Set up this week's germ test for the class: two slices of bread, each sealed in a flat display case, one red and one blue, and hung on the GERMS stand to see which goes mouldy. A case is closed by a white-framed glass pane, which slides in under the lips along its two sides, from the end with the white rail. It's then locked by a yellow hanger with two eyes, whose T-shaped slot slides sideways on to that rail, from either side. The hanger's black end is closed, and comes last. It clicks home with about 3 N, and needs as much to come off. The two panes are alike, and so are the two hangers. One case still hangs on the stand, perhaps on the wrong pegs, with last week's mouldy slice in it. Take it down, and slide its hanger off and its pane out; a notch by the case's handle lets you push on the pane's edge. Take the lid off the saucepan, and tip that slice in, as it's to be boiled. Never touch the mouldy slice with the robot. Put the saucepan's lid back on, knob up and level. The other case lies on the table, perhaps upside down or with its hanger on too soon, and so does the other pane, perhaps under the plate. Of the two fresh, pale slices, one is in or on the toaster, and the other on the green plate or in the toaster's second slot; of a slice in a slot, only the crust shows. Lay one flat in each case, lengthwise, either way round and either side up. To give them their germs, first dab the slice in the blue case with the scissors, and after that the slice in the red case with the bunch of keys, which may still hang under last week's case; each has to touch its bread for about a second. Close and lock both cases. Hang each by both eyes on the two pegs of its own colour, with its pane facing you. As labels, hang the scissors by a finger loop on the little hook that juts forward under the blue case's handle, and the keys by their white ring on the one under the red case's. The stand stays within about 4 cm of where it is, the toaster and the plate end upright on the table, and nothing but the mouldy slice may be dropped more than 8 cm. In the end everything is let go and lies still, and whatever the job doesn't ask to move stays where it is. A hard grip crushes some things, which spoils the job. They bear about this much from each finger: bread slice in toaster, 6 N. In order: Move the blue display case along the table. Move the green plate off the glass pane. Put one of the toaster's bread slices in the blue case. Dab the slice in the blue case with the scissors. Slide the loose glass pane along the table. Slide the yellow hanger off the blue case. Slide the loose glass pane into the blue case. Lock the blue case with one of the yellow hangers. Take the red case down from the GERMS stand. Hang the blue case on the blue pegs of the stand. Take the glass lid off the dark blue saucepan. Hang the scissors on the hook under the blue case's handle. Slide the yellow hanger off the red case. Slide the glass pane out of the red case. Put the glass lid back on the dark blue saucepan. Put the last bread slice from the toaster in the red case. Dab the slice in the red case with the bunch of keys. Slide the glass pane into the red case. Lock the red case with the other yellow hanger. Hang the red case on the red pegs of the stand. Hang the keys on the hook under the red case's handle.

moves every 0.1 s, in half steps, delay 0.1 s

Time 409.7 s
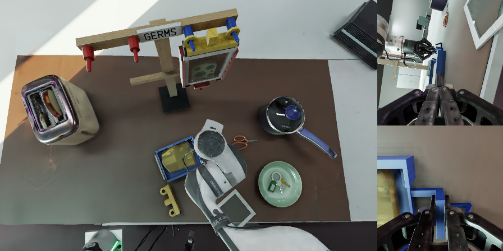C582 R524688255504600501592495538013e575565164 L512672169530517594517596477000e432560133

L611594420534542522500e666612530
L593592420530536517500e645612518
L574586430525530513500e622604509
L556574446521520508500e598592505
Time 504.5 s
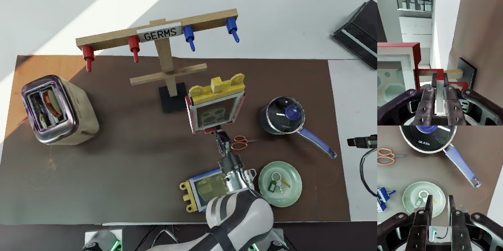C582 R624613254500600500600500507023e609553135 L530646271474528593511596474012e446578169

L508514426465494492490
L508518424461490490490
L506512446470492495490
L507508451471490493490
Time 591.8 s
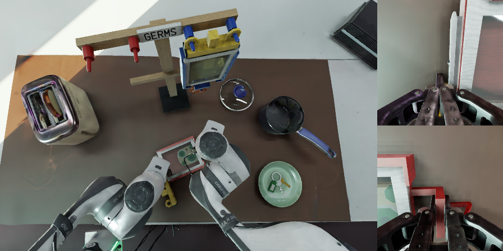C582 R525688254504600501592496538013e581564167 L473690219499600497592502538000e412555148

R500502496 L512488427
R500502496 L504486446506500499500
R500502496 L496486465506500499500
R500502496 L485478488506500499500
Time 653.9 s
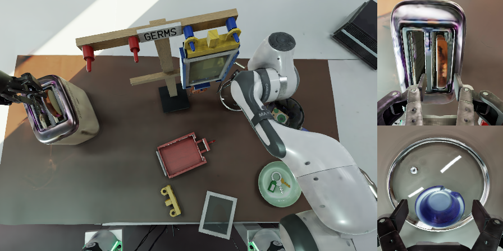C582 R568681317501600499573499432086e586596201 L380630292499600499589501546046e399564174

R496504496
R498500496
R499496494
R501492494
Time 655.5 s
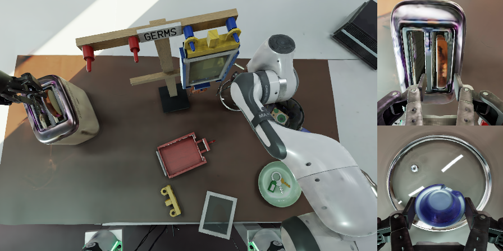C582 R567682317500600500574500433065e586594200 L380630292499600499589501546046e399564174

R502496502500502500460
R502496502500502500460
R502496502500502500460
R502496502
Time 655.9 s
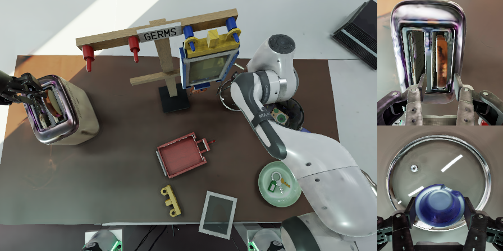C582 R567681317500600500574500433064e586594200 L380630292499600499589501546046e399564174

R502496502
R502496502
R502496502
R500466502
R500436502
R498392500
R498358500
R515344490
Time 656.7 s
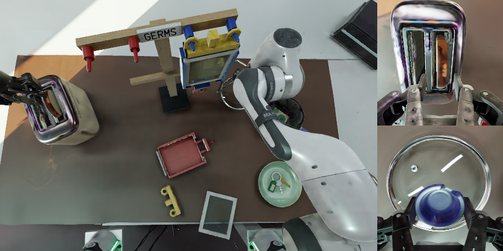C582 R567671317500600500574500433064e587592199 L380630292499600499589501546046e399564174

R532346481498500500490
R556392466
R573434458496500500490
R582470449
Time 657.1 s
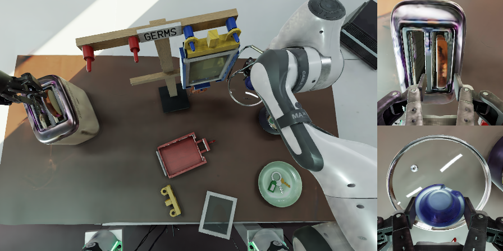C582 R571652314498600500573501432064e589587196 L380630292499600499589501546046e399564174

R564492451494498499490
R564496447496496502490
R564494447
R573492442500496502490
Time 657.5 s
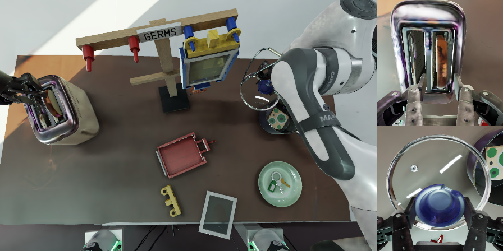C582 R582649308498600497573499432064e593580192 L380630292500600499589501546046e399564174

R560490450
R562488448500496502490
R566488447
R573488444500496502490
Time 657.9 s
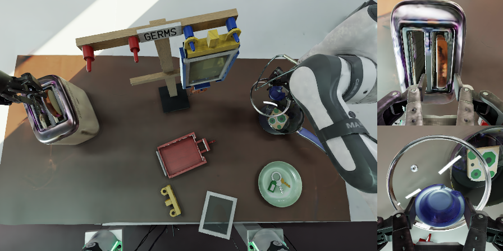C582 R593648301497600495573499432064e597573185 L380630292500600499589501546046e399564174

R559492454
R562490452500496502490
R566490453
R568488451502496502490
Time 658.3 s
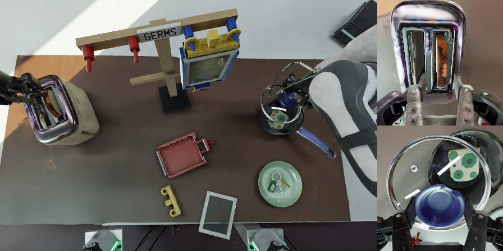C582 R602647295495600493573499432064e600569180 L380630292500600499589501546046e399564174

R557490460
R546502465
R535514474502496500490
R526520479
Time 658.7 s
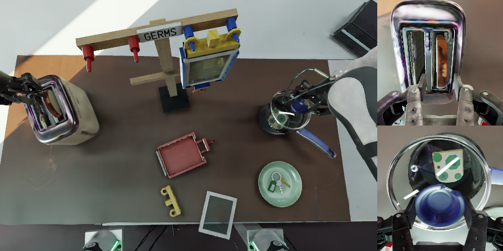C582 R610647289494600493573499432064e602566176 L380630292500600499589501546046e399564174

R517524488
R511524495
R508520499
R506512501
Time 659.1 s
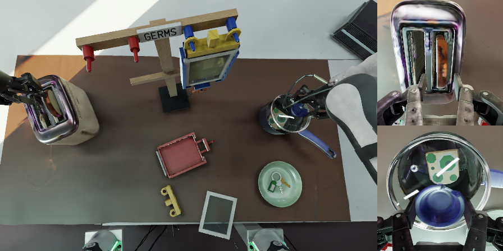C582 R612652286494599492573499432064e603565175 L380630292500600499589501546046e399564174

R504510502
R504510502
R504512504
R504514504
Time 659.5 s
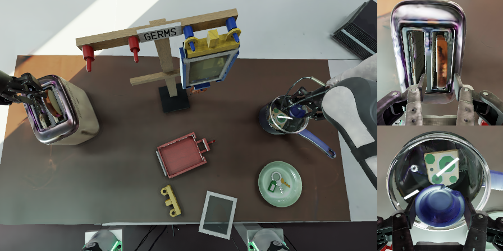C582 R613654286494599492573499432064e603565175 L380630292500600499589501546046e399564174

R504510504
R502504504
R501500506
R501496506
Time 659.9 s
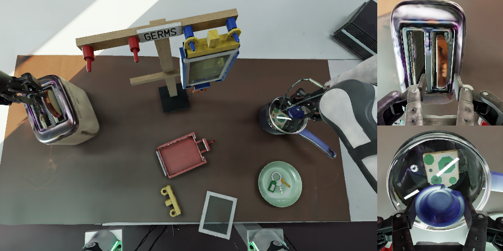C582 R613656286494599492573499432064e603565175 L380630292500600499589501546046e399564174

R501496508
R501496508
R501496506
hold
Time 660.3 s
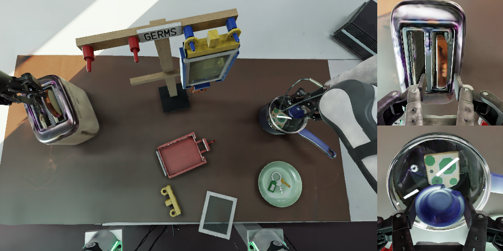C582 R613656287494600493574499433064e603565175 L380630292500600499589501546046e399564174

hold
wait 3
R500504498
R500512498
R502518498
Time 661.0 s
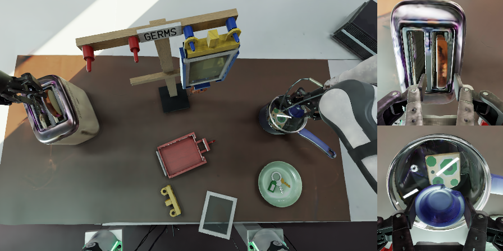C582 R613656287494600493575500433064e603565175 L380630292500600499589501546046e399564174

R502524496
R502518498
R502514498
R502508500
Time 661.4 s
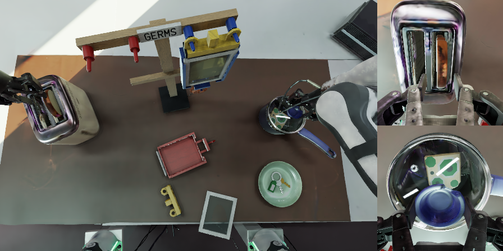C582 R613658287494600494575500433064e603565175 L380630292500600499589501546046e399564174

R502504500
R502504500
R502504500
R506504505
R509504511
R509504511
R507504511
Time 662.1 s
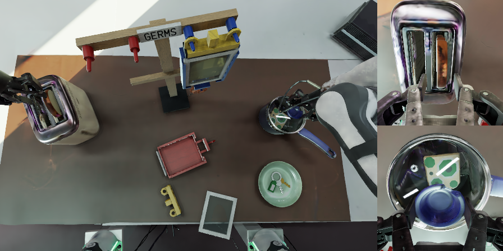C582 R613658286495600494575500433064e603565175 L380630292500600499589501546046e399564174

R503504510
R503504510
R501506510
R501508508502500498490
R499508508504500496490
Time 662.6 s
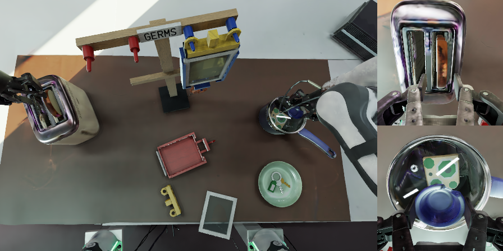C582 R614658287495600494575500433064e603565175 L380630292500600499589501546046e399564174

R498508504507500495490
R498508500507500495490
R500508496507502493490
R503506492507502491490
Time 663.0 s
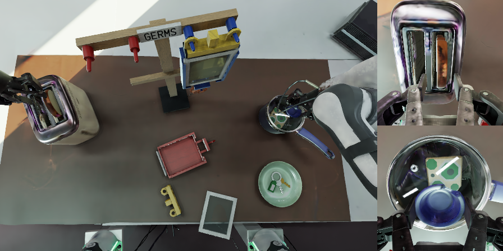C582 R613660288495600496575501434064e602565175 L380630292500600499589501546046e399564174

R501506490507502491490
R501506490507502491490
R501506488505504492490
R501504488503504492490
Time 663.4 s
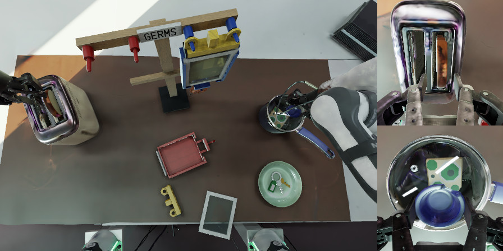C582 R613660288496600498575501434064e602565174 L380630292500600499589501546046e399564174

R501504488503504492490
R501504488503504492490
R501504488503504492490
R503504488501504494490
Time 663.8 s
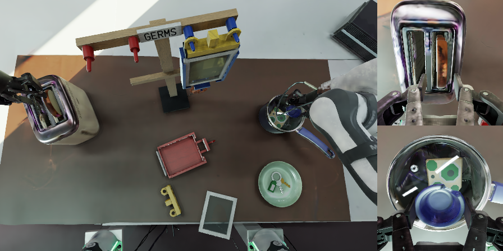C582 R613660288498600499575501434064e602564173 L380630292500600499589501546046e399564174

R503506490
R503506490
R505506490
R505506490
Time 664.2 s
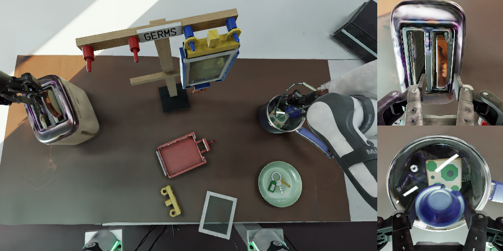C582 R613660288499600500574501433064e602564172 L380630292500600499589501546046e399564174

R505506490
R503502494
R500492502
R500492502
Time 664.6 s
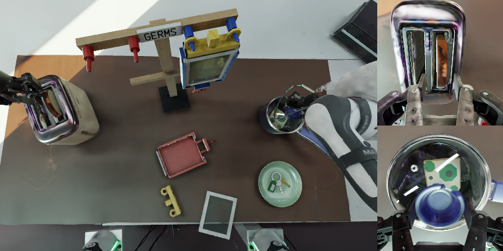C582 R613661287500600499574499433064e602564172 L380630292500600499589501546046e399564174

R500492502
R500492502
R500492502
R500492502
R500492502
R500494502
R500496504
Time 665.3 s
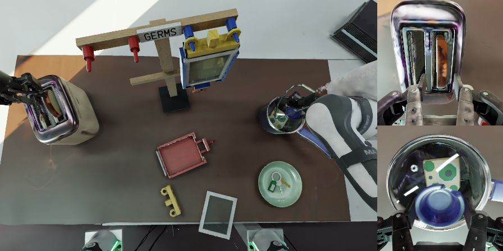C582 R613661286500600499574499433064e602564172 L380630292500600499589501546046e399564174

R500498504
R500498504
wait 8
R498500502
R500496502
R500494502
R500490500
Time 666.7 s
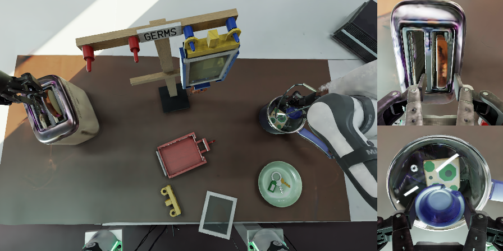C582 R614660287500600499574499433064e602564172 L380630292500600499589501546046e399564174

R498492500
R498494500
R500496500
R502498500
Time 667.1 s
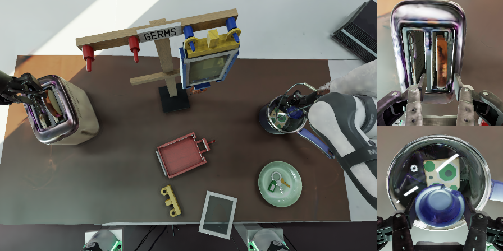C582 R614659287500600499574499433064e602564172 L380630292500600499589501546046e399564174

R504498500
R506498501
hold
hold
hold
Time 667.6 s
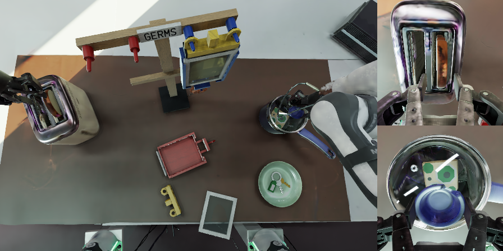C582 R615659287500600499574499433064e602564172 L380630292500600499589501546046e399564174

R494502499
R494504499
R494508499
R494512497
R494514497
R494514497
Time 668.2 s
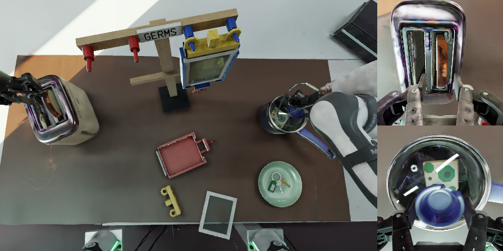C582 R615660287500600499574499433064e602564172 L380630292500600499589501546046e399564174

R496514498
R496514498
R496512498
R496512500
R496512500
R496512500
R496512500
R498510500
R498510500
R498510500
R498510500
R498510500
R498510500
R498510500
R498502500
R500492500
R498484500500500502490
R498476498498500504490
R492472497491500511490
R486468496484500516490
R494468501487500513490
R505468511491500505490
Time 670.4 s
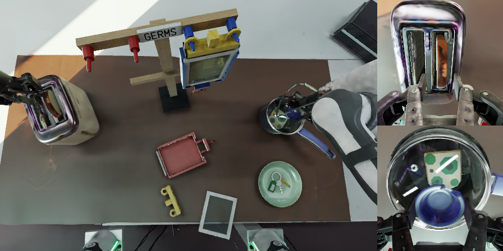C582 R612659285494600495574501433064e602564173 L380630292500600499589501546046e399564174

R511478513
R511484511
R509488509
R509492507
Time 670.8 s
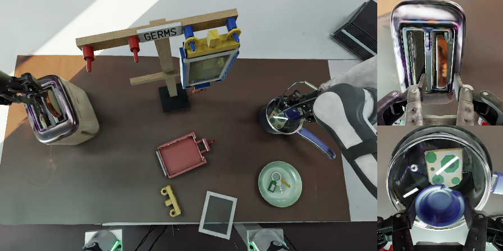C582 R611660286493599493574500433064e602565175 L380630292500600499589501546046e399564174

R509492507
R509492507
R509492507
R509492507
R513490511
R515490514
R516490518
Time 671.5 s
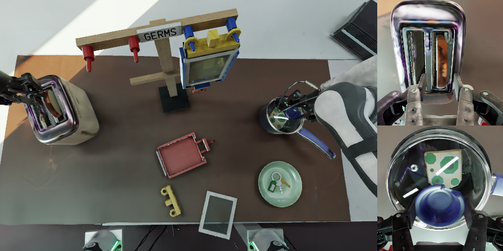C582 R612660286493599492574500433064e602566176 L380630292500600499589501546046e399564174

R514490518
R510488515
R511488511
R509488509
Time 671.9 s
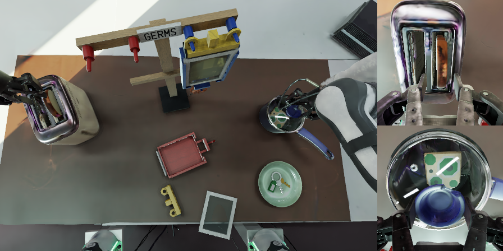C582 R613660287493599491574499433064e603567178 L380630292500600499589501546046e399564174

R509490509
R509490509504498498490
R507492507506498497490
R507494507507500495490
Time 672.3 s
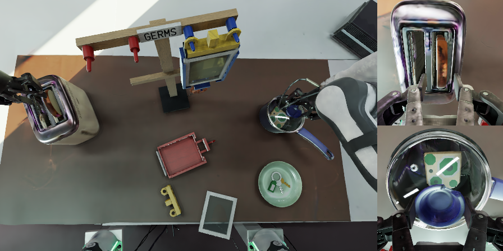C582 R613660288493599491574499433064e603567178 L380630292500600499589501546046e399564174

R506496505509500495490
R504498500509500493490
R504498496509500493490
R501500492507500491490
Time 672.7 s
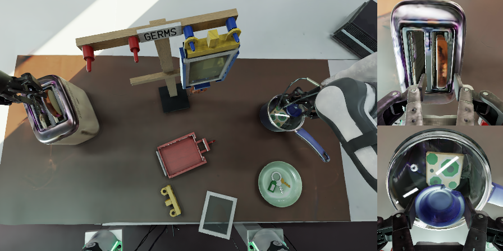C582 R614660289493599493574500433064e603567178 L380630292500600499589501546046e399564174

R501500490509500489490
R501502490511500489490
R501504488511500487490
R499506488511500487490
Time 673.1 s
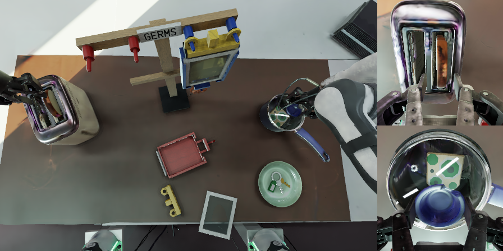C582 R614660289494600494575501433064e603567177 L380630292500600499589501546046e399564174

R499506488511502487490
R499506488509502489490
R500506486507502491490
R500506486507502493490
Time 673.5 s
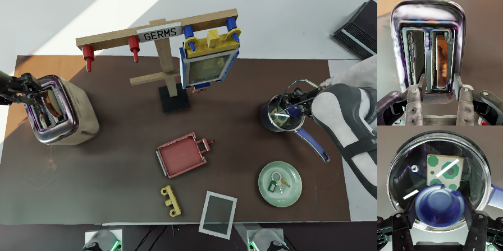C582 R614660289496600496575501434064e602566176 L380630292500600499589501546046e399564174

R500506486505502492490
R500506486505502492490
R500506486
R500506484
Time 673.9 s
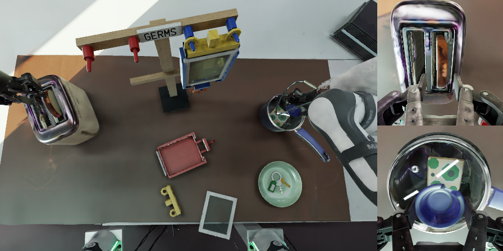C582 R614660290499600500575501434064e602565174 L380630292500600499589501546046e399564174

R498506484
R500506484
R500506486
R499506488
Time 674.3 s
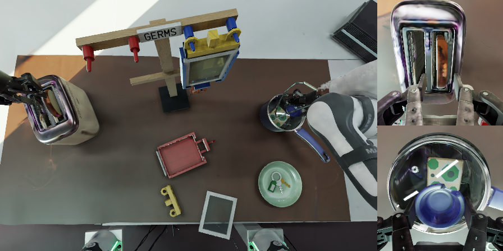C582 R614660289500600502574501433064e602564172 L380630292500600499589501546046e399564174

R499506488
R499506488
R499506488
R499506488
R499498490
R501490492
R501482494
R502474496498500498490
R504470498503500492490
R506466503509500489490
R504468504511500491490
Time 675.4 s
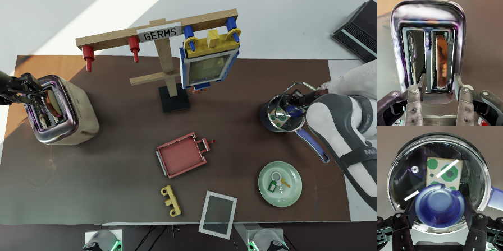C582 R614660288502600501574499433064e602563172 L380630292500600499589501546046e399564174

R503470508511500495490
R505470513510498497490
R506470519508498499490
R506476521508500499490
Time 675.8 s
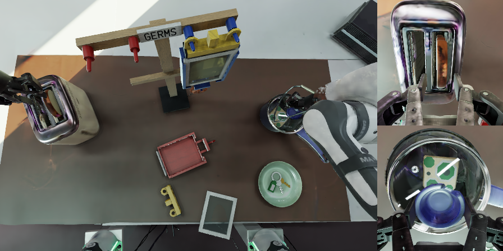C582 R614659286505600502574498433064e601562170 L380630292500600499589501546046e399564174

R506482523508500499490
R504488521508500499490
R502494520506500499490
R502492518506500501490
